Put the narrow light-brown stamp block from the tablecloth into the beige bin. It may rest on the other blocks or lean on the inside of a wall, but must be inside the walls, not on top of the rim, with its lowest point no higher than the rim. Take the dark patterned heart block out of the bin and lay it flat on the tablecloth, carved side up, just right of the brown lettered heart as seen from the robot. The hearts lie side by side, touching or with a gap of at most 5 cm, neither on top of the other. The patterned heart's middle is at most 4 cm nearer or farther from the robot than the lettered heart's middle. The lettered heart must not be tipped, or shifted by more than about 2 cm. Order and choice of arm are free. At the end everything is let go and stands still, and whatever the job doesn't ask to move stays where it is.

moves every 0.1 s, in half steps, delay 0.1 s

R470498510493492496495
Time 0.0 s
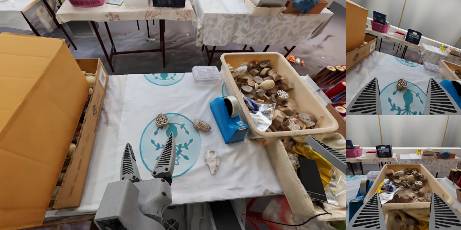C559 R619586285495538592600499506119e604547123 L486587282498534594595471513118e509547119

R443496520486482491494
R441488525489482491500
R439486527490482490494
R435490528494478491494
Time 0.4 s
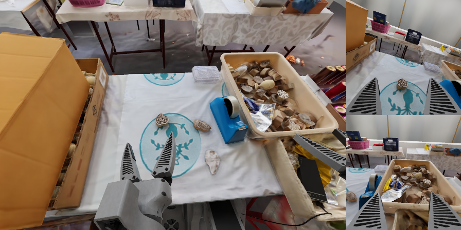C559 R609586288488547587599495516111e612557130 L486587282498534594595471513118e509547119

R458486520493486493500
R465486515492490494500e698554634
R452490517484486487493e621604715
R431490524480478483493e612608792
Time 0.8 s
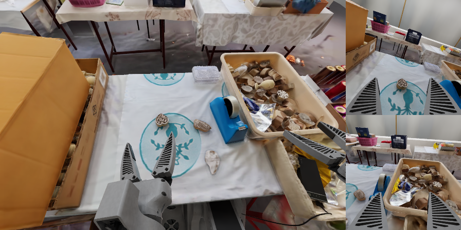C559 R601585291481550584597496524105e629569145 L486587282498534594595471513118e509547119

R426484528483472477500e639564804
R421478534483464472494e779412818
R416474538480460466494e837254859
R438488534477466463500e795210847
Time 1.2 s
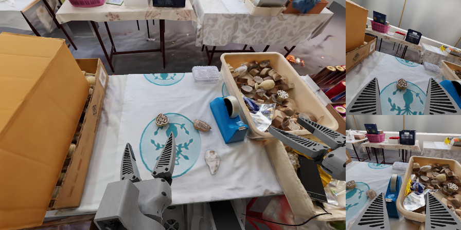C559 R589585294474555580595499532096e642578167 L486587282498534594595471513118e509547119

R472516537468476456495e715216833
R514536557466486449494e636234807
R561534578470500448500e586248756
R568534596470504448495e543262736
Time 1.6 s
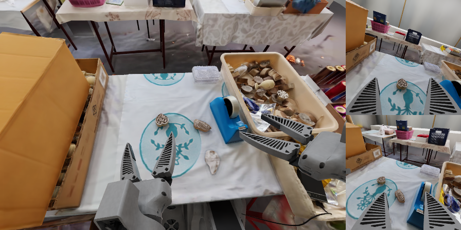C559 R559581291452560564579498561087e669560208 L486587282498534594595471513118e509547119

R560530609470502450495e506276728
R563520609475504455500e492302694
R545524610475498455500e467328682
R521526606476490456500e443352672
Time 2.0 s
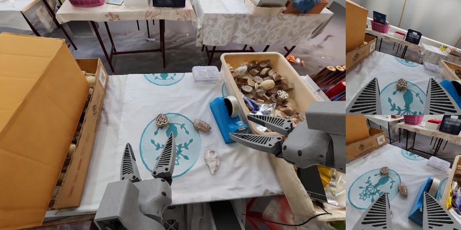C559 R556588294455572553574497567082e669545232 L486587282498534594595471513118e509547119

R510516592483488463500e443376641
R487518578487480470493e433406617
R466518565490476479493e428442592
R462518535492482489500
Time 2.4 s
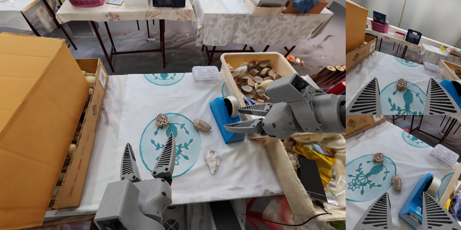C559 R556595305466586539567493574078e662530252 L486587282498534594595471513119e509547119

R462534518489482491500
R463548511487480490500
R467548510489482491500
R479528504493490496500
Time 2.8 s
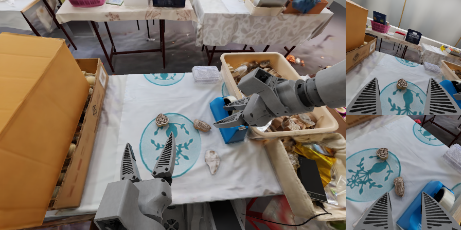C559 R547603311468591526555495583074e648528263 L486587282498534594595471513119e509547119

R486526500493492496496e474486517
R484530501492492494500e470482518
R480514514496492496500
R486514508497492497500
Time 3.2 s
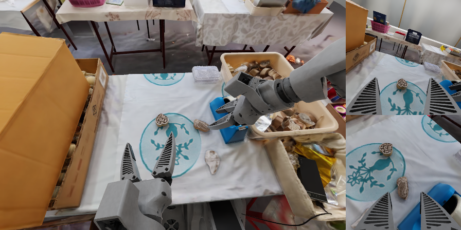C559 R544608311469593519550499586070e642527267 L486587282498534594595471513119e509547119

R490516501497494497500
R494516500497496497500e484480510
R494514500497496497500e487474510
R489498514500498500500
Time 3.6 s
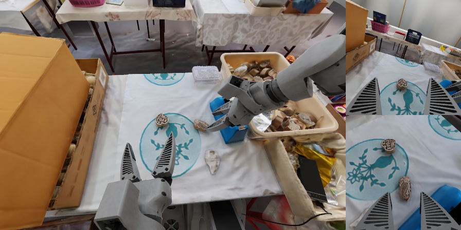C559 R542613311471594515546500589070e638525269 L486587282498534594595471513119e509547119

R491504508499498499500
R496510504497496497500
R497508503
R499504501e496482504
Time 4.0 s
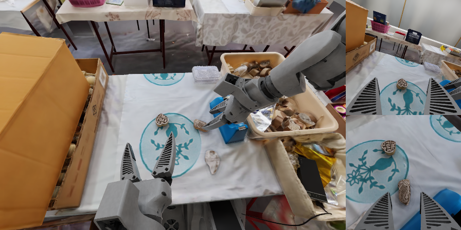C559 R540613313471595513544501590070e635524270 L486587282498534594595471513119e509547119

Re500482503
R497492506
hold
hold
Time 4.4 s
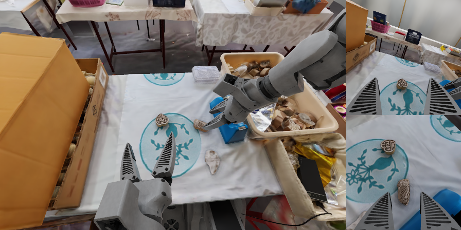C559 R540614313471595513544501590070e635522271 L486587282498534594595471513119e509547119

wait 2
R492522500500498500500
R486540500500494500500
R489544500
R492536500500496500500
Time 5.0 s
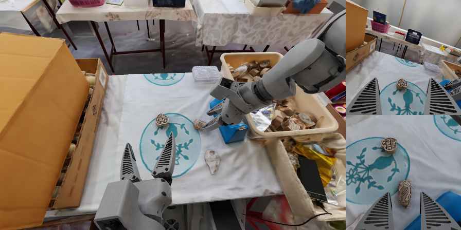C559 R538618313471595513542501591070e633524271 L486587282498534594595471513119e509547119

R494530500
R496524501
R497520503
R500518503
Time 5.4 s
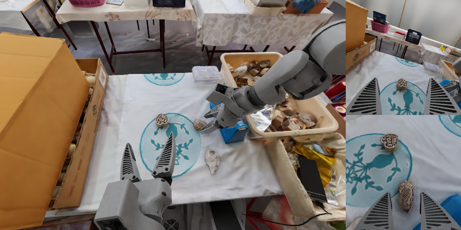C559 R537623313471595512540501592070e632526270 L486587282498534594595471513119e509547119

R500516503
R500514503
R500514503
R500514503
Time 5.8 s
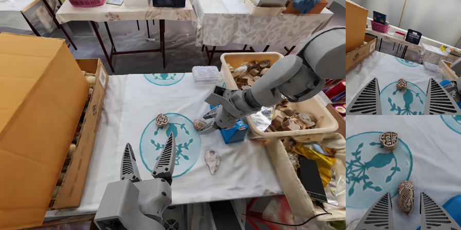C559 R536626314471595512540501592070e631527270 L486587282498534594595471513119e509547119

R500510503
R501506501500500500460
R501504501500500500460
R503504503501502499460
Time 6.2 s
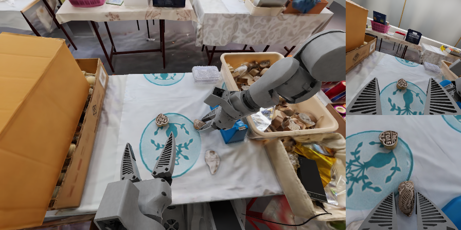C559 R536627314470595512540501592043e631528270 L486587282498534594595471513119e509547119

R503504503501502499464
R503504503501500499464e497492503
R503504503500500500464e499492501
R503502503
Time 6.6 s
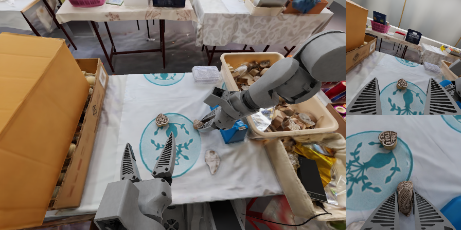C559 R536627314470595512541501591037e631527270 L486587282498534594595471513119e509547119

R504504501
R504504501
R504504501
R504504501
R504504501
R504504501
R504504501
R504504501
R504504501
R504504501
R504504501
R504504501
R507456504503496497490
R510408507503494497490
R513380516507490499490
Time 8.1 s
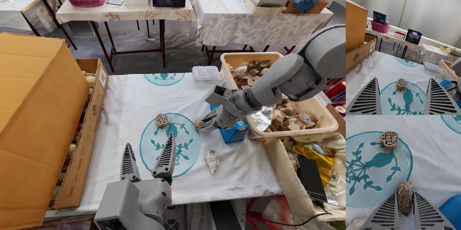C559 R537622313471595512539501592037e632524271 L486587282498534594595471513119e509547119

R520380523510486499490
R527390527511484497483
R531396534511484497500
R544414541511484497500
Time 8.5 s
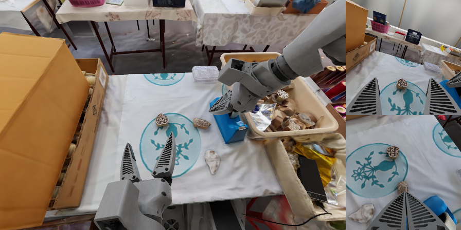C559 R540600317471595514529495595000e635511272 L486587282498534594595471513119e509547119

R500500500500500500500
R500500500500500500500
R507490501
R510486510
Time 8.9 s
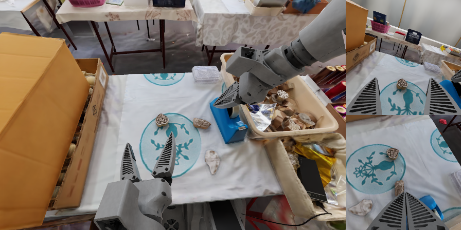C559 R542595318470594514525494597000e637508271 L486587282498534594595471513119e509547119

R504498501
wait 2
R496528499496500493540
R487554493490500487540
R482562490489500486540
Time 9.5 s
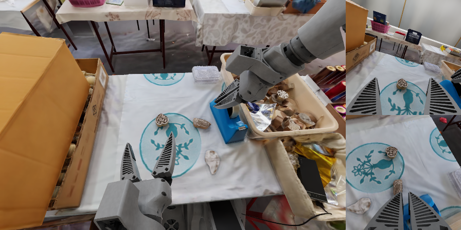C559 R543597320473595513525494597025e635507272 L486587282498534594595471513119e509547119

R483554489492498489534
R486542491494498491524e455494508
R492524494496500496509e472482506
R483508503499500499500
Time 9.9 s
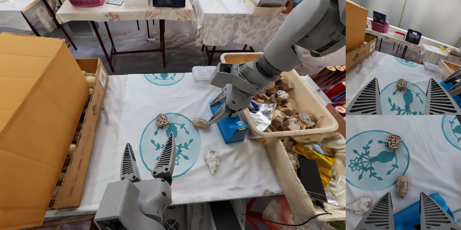C559 R541608317481598507524498597068e624509274 L486587282498534594595471513119e509547119

R487514501499500496500
R490518496496500496500
R496518496
R496516499499500496500e482488501
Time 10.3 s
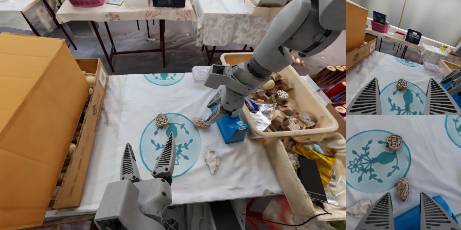C559 R539610317483598505524499597069e620508275 L486587282498534594595471513119e509547119

R496514499e479484501
R486502503500500500500
R493506501
R493510499497500497500
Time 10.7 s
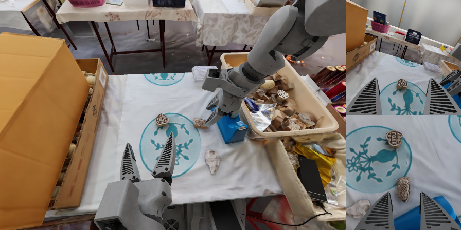C559 R539613317485599504524499597069e616506275 L486587282498534594595471513119e509547119

R494508497e483492500
R497504500e494490500
R493496504
R496496501
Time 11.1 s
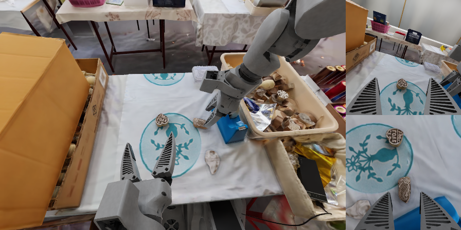C559 R538614317487599503524500597069e614506275 L486587282498534594595471513119e509547119

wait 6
R496522501
R493540501501498501500
R494546497
R496538499499498501500
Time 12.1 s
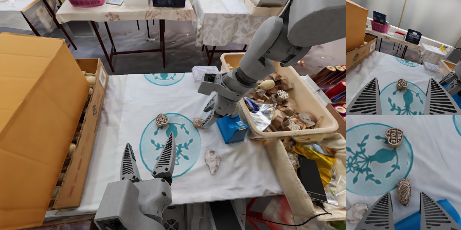C559 R537618317486599504523500597069e614508275 L486587282498534594595471513119e509547119

R497532500
R499526499
R500522497
R501518499
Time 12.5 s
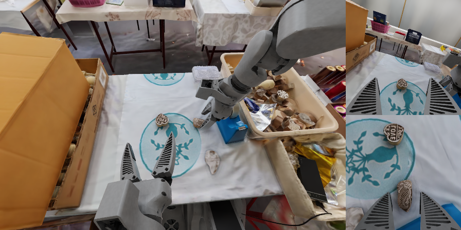C559 R536623317485599503523501597069e613512275 L486587282498534594595471513119e509547119

R500516500
R500514500
R500514500
R501516501
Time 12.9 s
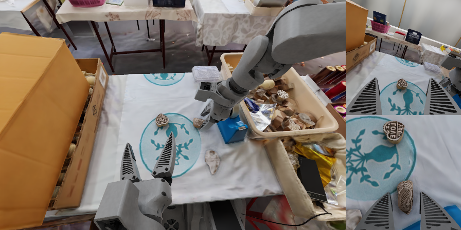C559 R536626317485599503523501597069e612513275 L486587282498534594595471513119e509547119

R503512500
R501508499500498497460
R503504500500498497460
R503502497500500500460
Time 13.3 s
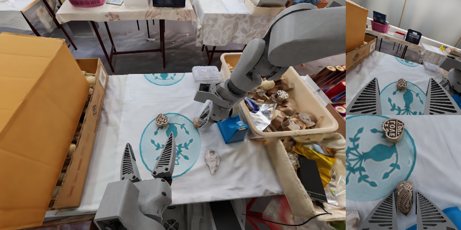C559 R536628317485599503523500597048e612514275 L486587282498534594595471513119e509547119

R504502499500500500463
R503502497500500500464
R501502499500500500464
hold
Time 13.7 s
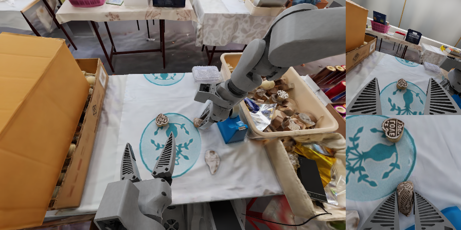C559 R536628317485599503522500597037e612513275 L486587282498534594595471513119e509547119

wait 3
R503456500501498499490
R506408503501496499490
R510380516504492501490
R518378521510488501490
R525386528511488500490
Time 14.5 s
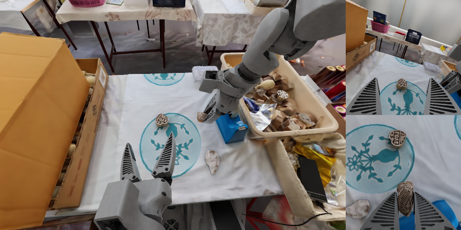C559 R538611317486599503518499598037e615503275 L486587282498534594595471513119e509547119

R528392531510488501490e537438489
R541414541510488501490e544452487
R552432544508488500490
R555456547507488501490
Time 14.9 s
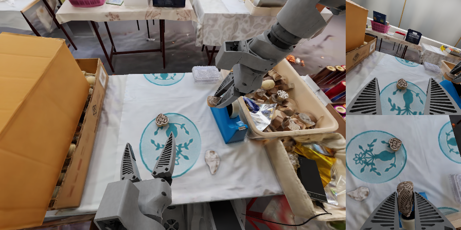C559 R545593324485599508509493599037e623492273 L486587282498534594595471513119e509547119

R552472550507490501490
R549484544507492501490
R548488545506492503490
R554494545506492503490
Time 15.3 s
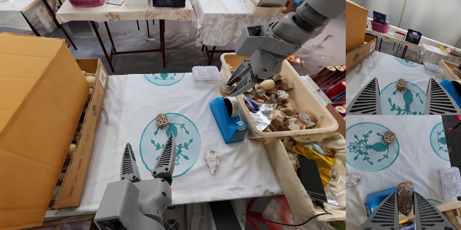C559 R556588333485598511501489599037e631488270 L486587282498534594595471513119e509547119

R555496550507492501490
R535494533e524514496
R535494533504496501490e523518497
R549502538503494503490
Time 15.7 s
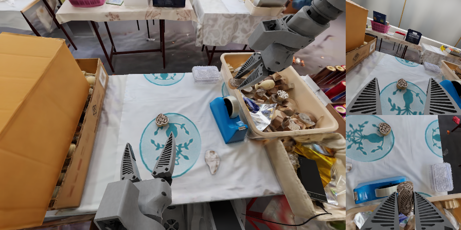C559 R566588341484598514496485599037e637489269 L486587282498534594595471513119e509547119

R556502545504494501490
R537500531
R535500530503494500490
R548500540504492501490
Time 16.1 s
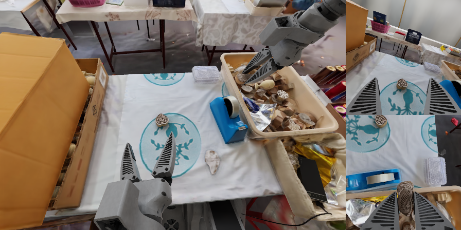C559 R575588348483597516492483598037e641492268 L486587282498534594595471513119e509547119

R556500548504492501490
R538502530
R537510528504496501490
R548518537504492501490
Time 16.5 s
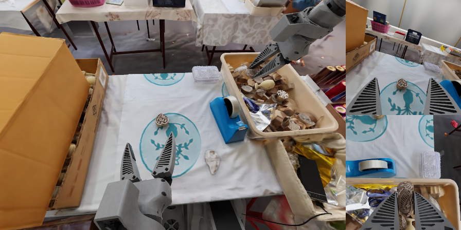C559 R584588356482597518488480597037e644495267 L486587282498534594595471513119e509547119

R554520540504492501490e510540501
R545534534504492501490
R538552530504494501490
R534552526503494500490
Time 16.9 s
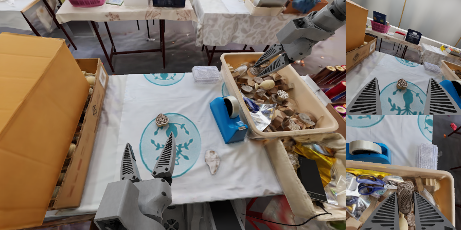C559 R593593363480596520482477596037e645502267 L486587282498534594595471513119e509547119

R528558523503494500490
R524564518503494500490
R518562516503494500490
R514546511
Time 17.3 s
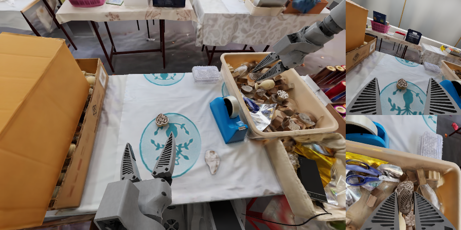C559 R600605368480596521478475594037e644510268 L486587282498534594595471513119e509547119

R504536507
R499532504501498501490
R497530503
R499524501
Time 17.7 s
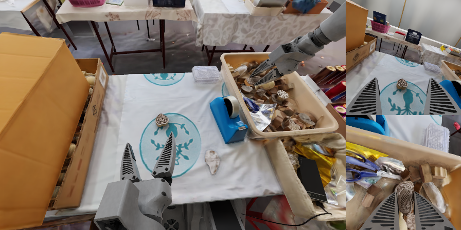C559 R601613369480596521477474594037e641516269 L486587282498534594595471513119e509547119

R497518503
R499514504
R499510504
R497508503
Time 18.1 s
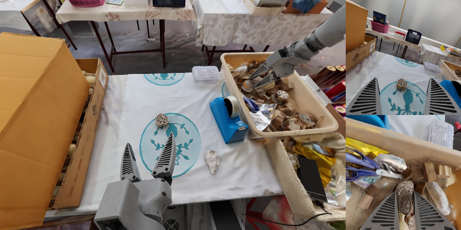C559 R602616369480596521477474594037e640519269 L486587282498534594595471513119e509547119

R497508503
R497508503
R497508503
R496502504501498501518e500514497
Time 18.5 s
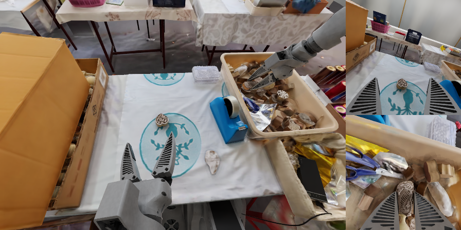C559 R602619369480596521477474594037e640521269 L486587282498534594595471513119e509547119

R496498504501498501518
R503504497500500500517
hold
hold
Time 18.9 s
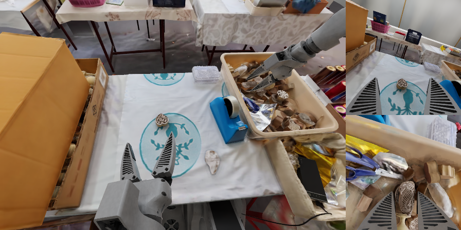C559 R601619369479595521476474594053e640522268 L486587282498534594595471513119e509547119

hold
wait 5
R503468497
R506434494
R493434504504498496496
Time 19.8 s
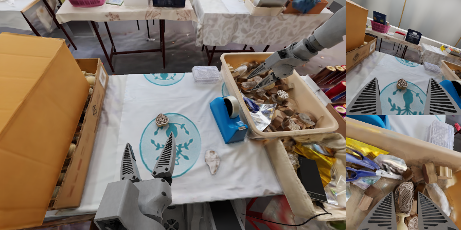C559 R601615369479595522476473593054e641520268 L486587282498534594595471513119e509547119

R477448514507494493500
R455472522509490492488
R448490527509492489490
R450498524507492490500
